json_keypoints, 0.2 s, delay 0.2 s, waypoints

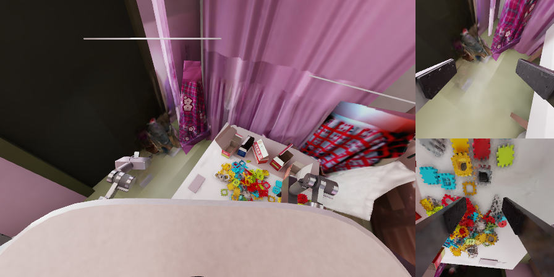R 303 -434 159, 0 -1 -100, -94 34 0, 57. L 554 424 211, 75 0 -66, 0 -100 0, 94. Base. Camera 59 -3 1037, 63 0 -78, 2 -100 2
{"right": {"points": [303.3, -433.5, 278.9, 339.6, -447.7, 159.0, 266.9, -421.0, 158.8]}, "left": {"points": [463.6, 423.9, 290.1, 554.0, 366.8, 211.4, 554.1, 480.6, 211.2]}, "base": [0.0, 0.0, 0.000]}

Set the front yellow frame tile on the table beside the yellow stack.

{"right": {"points": [301.7, -432.4, 280.2, 337.3, -445.4, 160.2, 265.7, -420.4, 160.2]}, "left": {"points": [463.9, 423.9, 290.5, 554.4, 366.8, 211.8, 554.5, 480.7, 211.6]}}
